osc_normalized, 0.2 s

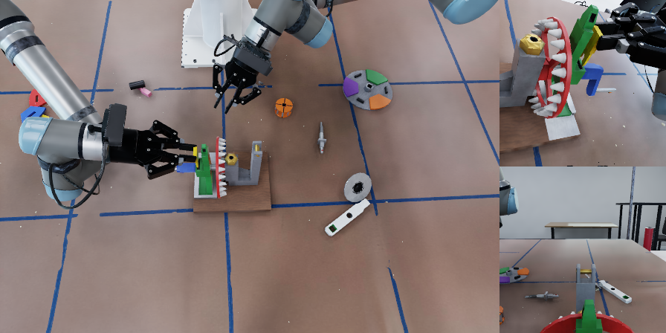R 523 -84 170, 4 96 -26, 100 -4 0, 26. L 367 -10 127, 48 -52 -71, -35 -85 39, 27. Camera 863 -5 804, -43 7 -90, 7 100 4

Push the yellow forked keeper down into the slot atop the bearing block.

[0.000, -0.003, -0.011, 0.000, 0.000, 0.000, 1.00, 0.000, 0.000, 0.000, 0.000, 0.000, 0.000, 0.38]
